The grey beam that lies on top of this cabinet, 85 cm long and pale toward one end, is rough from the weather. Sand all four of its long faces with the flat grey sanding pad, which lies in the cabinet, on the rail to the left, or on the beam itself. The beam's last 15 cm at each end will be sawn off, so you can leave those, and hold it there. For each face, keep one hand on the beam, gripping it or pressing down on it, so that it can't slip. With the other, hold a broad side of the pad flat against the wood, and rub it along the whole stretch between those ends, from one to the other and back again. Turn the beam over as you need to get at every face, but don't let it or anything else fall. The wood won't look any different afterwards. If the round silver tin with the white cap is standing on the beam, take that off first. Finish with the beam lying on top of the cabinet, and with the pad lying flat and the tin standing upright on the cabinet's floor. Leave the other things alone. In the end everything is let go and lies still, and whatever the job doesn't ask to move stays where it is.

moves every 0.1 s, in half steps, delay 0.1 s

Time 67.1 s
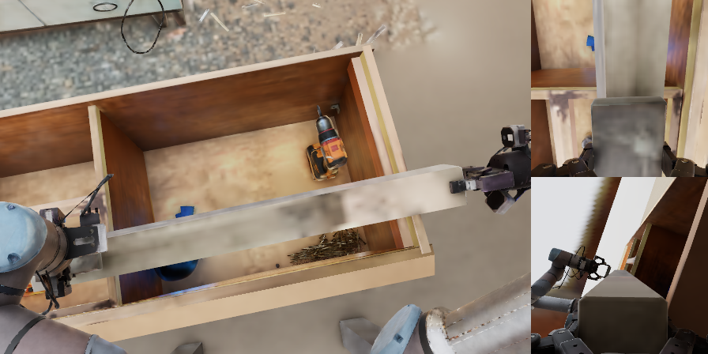C578 R584695288402504481497593536078 L410686252475597495519500402068

R507488464587496517490 L507484463
R509494463589496517490 L507492464
R509498463589496515490 L507500464
R509502463589496515490 L507510464
R509506463589496515490 L507516464
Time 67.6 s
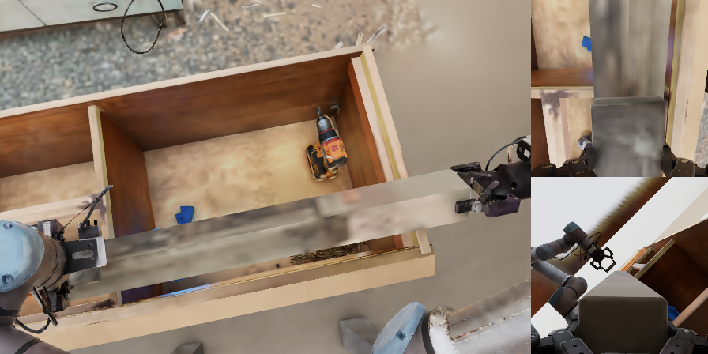C578 R585693282402504481488568573078 L412684247475597495519500402068

R511512466587496517490 L507524464
R510516468585496516490 L507528464
R510520469579496514490 L508532467
R508522473576496513490 L508534469
R507522477563498511490 L506530475
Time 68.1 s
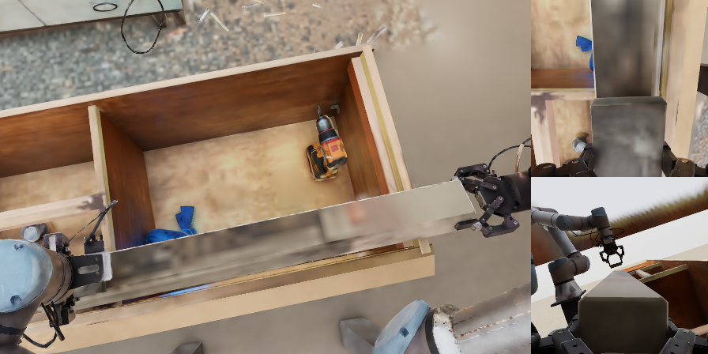C578 R587694277402504480482528594078 L413687242475597495519499402068

R506520481553498510490 L505528478
R504516487537498507490 L503520484
R502510492524500505490 L501512490
R503506497514500502490 L500506494
R501504498508500502490 L501504496
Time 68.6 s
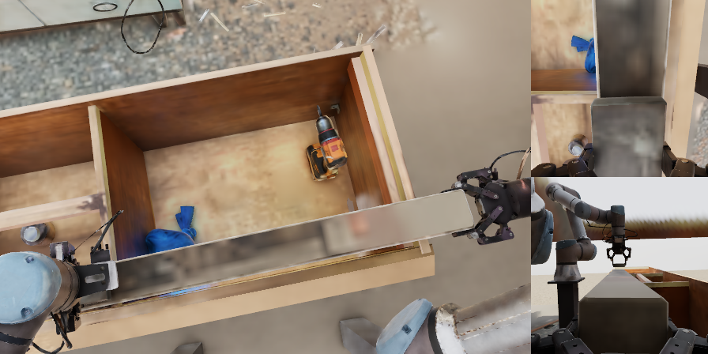C578 R587697274402504480480503598078 L413691239475597495519499402068

hold
hold
hold
hold
hold
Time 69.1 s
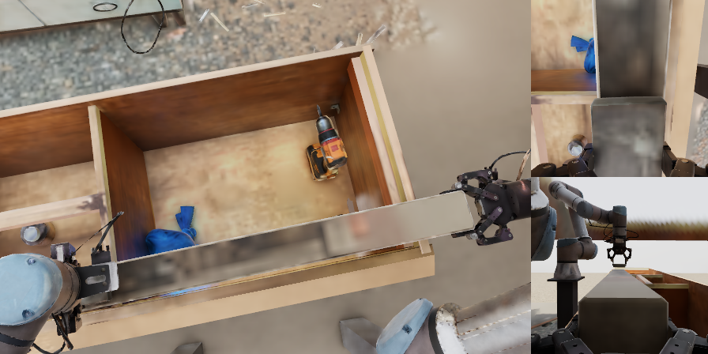C578 R587697274402504480480500598078 L414691239475597495519499402068

hold
R500502500 L501474509498498499490
L505448516
L517438553497498497490
L530436587495498494490
L544456621494498492490
L555478645492498491490
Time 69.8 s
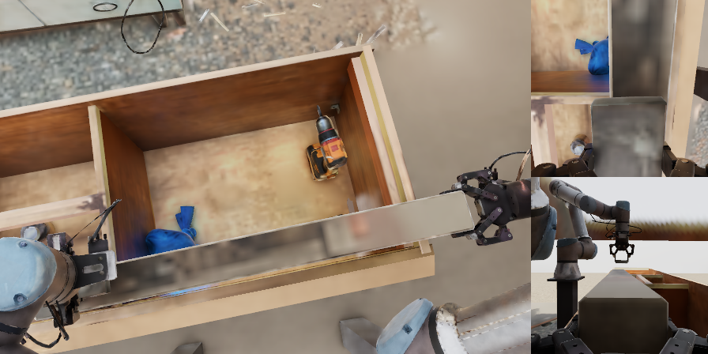C578 R588697274402504480480500598078 L416685244476597493520498402068

R500500500498500499514 L564514656492498493490
R500500500498500499510 L570542660491498495490
R500500500498500499510 L570574652492498498490
R500500500498500499510 L569598643492498498490
R500500500501500498510 L566618632492500500490
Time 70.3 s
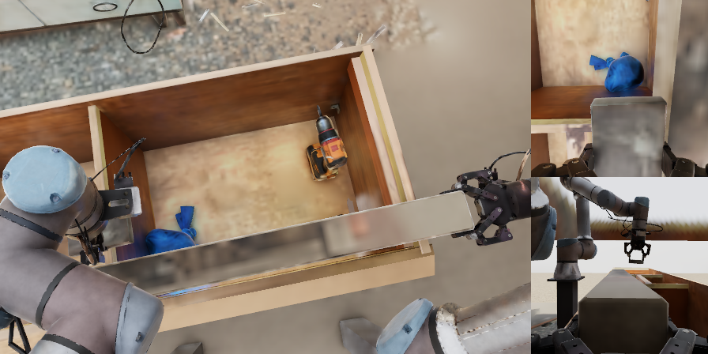C578 R587697274402504480480500598083 L425687266480597489521493402068

L563632622494500500490
R529500507 L557646612493500502490
R557498513 L553654605495500503490
R590496520 L545662598
R614496523 L539666592495500503490
